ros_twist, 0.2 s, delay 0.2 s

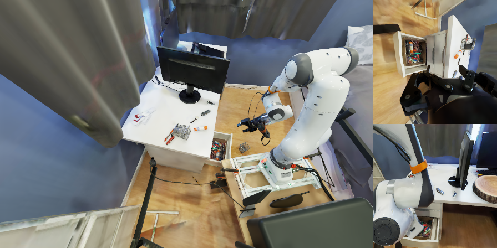R 297 93 75, 15 72 -68, 23 64 73, 88. Camera -216 602 1046, 54 -10 -84, -18 -98 0

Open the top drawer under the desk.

twist: {linear: {x: 0.007, y: 0.060, z: -0.119}, angular: {x: 0.28, y: -0.12, z: -0.07}}
gripper: {position: 0.088}
